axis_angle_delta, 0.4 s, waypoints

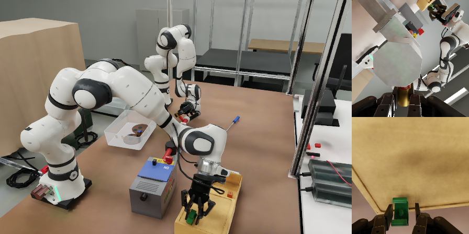R 592 -533 95, -8 -49 -87, 98 -19 1, 42. L 291 120 173, -6 -99 13, 76 4 65, 21. Camera 767 -1175 890, -31 83 -47, 94 35 0

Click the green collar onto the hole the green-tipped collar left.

right position: -0.5 -0.4 0.6; rotation: 0.98 -0.18 0.02 18.4; gripper: 4.3
left gripper: 0.0
